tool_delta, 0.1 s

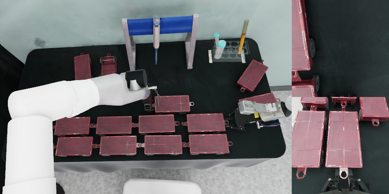R 281 849 245, -70 71 0, -1 -1 100, 18. L -38 848 330, 17 99 1, -1 -1 100, 31. Camera 886, -6 92 40, 100 7 0

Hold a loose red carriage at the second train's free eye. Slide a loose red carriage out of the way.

R500500500500500500482 L497500472499500494501
